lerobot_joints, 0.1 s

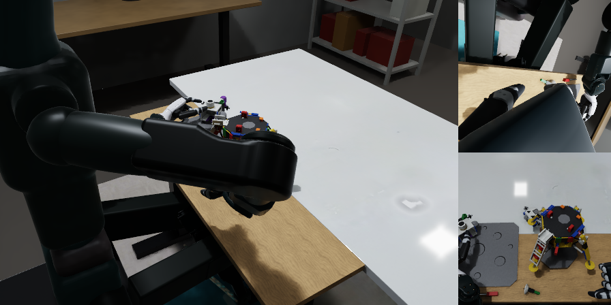R joints -78 -61 124 -14 -71 10 -48, 279 -122 118, -11 65 -75, -25 71 65, 27, tips -30 58 214, -22 101 207, -28 67 143, -46 80 131, -69 90 130. L joints -14 -3 15 9 32 11 27, 520 302 84, 99 -11 0, 11 99 0, 49, tips 4 58 219, -1 125 214, 16 74 153, 34 84 140, 58 94 142. Camera -34 -789 747, 42 69 -58, 85 -52 -1
{"right_j1.pos": -77.7, "right_j2.pos": -60.7, "right_j3.pos": 123.6, "right_j4.pos": -13.7, "right_j5.pos": -71.5, "right_j6.pos": 10.0, "right_j7.pos": -48.3, "right_grip.pos": 28, "right_thumb_x.pos": -29.6, "right_thumb_y.pos": 58.0, "right_thumb_z.pos": 214.1, "right_index_x.pos": -22.0, "right_index_y.pos": 100.9, "right_index_z.pos": 207.5, "right_middle_x.pos": -28.0, "right_middle_y.pos": 66.8, "right_middle_z.pos": 143.3, "right_ring_x.pos": -45.8, "right_ring_y.pos": 79.9, "right_ring_z.pos": 130.8, "right_little_x.pos": -69.2, "right_little_y.pos": 89.6, "right_little_z.pos": 130.0, "left_j1.pos": -14.3, "left_j2.pos": -3.3, "left_j3.pos": 15.1, "left_j4.pos": 9.2, "left_j5.pos": 32.0, "left_j6.pos": 11.4, "left_j7.pos": 26.7, "left_grip.pos": 51, "left_thumb_x.pos": 4.3, "left_thumb_y.pos": 58.0, "left_thumb_z.pos": 219.2, "left_index_x.pos": -0.5, "left_index_y.pos": 125.0, "left_index_z.pos": 214.1, "left_middle_x.pos": 15.7, "left_middle_y.pos": 73.5, "left_middle_z.pos": 152.9, "left_ring_x.pos": 34.2, "left_ring_y.pos": 84.2, "left_ring_z.pos": 140.5, "left_little_x.pos": 58.2, "left_little_y.pos": 94.2, "left_little_z.pos": 142.2}

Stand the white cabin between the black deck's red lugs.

{"right_j1.pos": -71.6, "right_j2.pos": -61.8, "right_j3.pos": 121.3, "right_j4.pos": -15.9, "right_j5.pos": -72.8, "right_j6.pos": 12.2, "right_j7.pos": -46.3, "right_grip.pos": 35, "right_thumb_x.pos": -29.8, "right_thumb_y.pos": 58.8, "right_thumb_z.pos": 213.9, "right_index_x.pos": -22.1, "right_index_y.pos": 100.2, "right_index_z.pos": 207.3, "right_middle_x.pos": -27.9, "right_middle_y.pos": 66.8, "right_middle_z.pos": 143.1, "right_ring_x.pos": -45.8, "right_ring_y.pos": 79.9, "right_ring_z.pos": 130.8, "right_little_x.pos": -69.2, "right_little_y.pos": 89.6, "right_little_z.pos": 130.0, "left_j1.pos": -14.2, "left_j2.pos": -3.3, "left_j3.pos": 15.0, "left_j4.pos": 8.7, "left_j5.pos": 31.7, "left_j6.pos": 11.7, "left_j7.pos": 25.8, "left_grip.pos": 58, "left_thumb_x.pos": 4.4, "left_thumb_y.pos": 58.4, "left_thumb_z.pos": 219.2, "left_index_x.pos": -0.3, "left_index_y.pos": 124.2, "left_index_z.pos": 214.2, "left_middle_x.pos": 15.7, "left_middle_y.pos": 73.5, "left_middle_z.pos": 152.9, "left_ring_x.pos": 34.2, "left_ring_y.pos": 84.2, "left_ring_z.pos": 140.5, "left_little_x.pos": 58.2, "left_little_y.pos": 94.2, "left_little_z.pos": 142.2}
